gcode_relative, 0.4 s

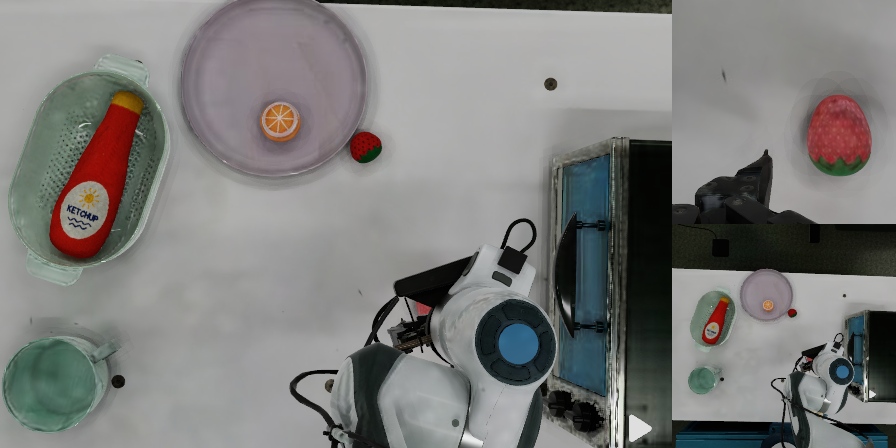R 427 -133 59, 1 1 -100, 34 -94 0, 83. Camera 503 21 1061, 4 -2 -100, 2 -100 2

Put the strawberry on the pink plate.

G91 G1 X-0.8 Y-0.1 Z-13.9 A0.0 B0.0 C0.0 S83.0
